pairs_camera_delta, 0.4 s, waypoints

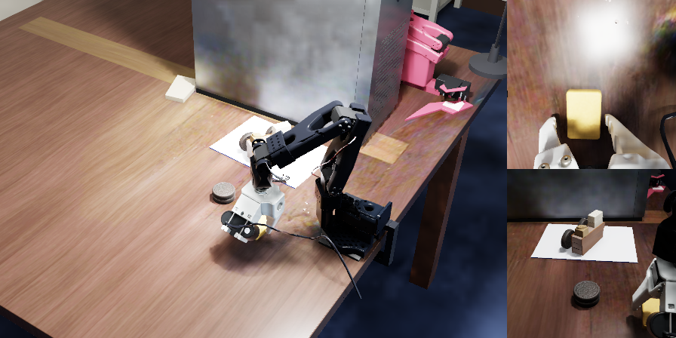R 13 95 1205, 4 73 68, 76 42 -50, 48. Camera 833, 0 -79 -62

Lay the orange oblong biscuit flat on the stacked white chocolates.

position x=+1 y=+0 z=+2 rotation rx=-0.2 ry=-0.5 rz=+0.1 grip=-16
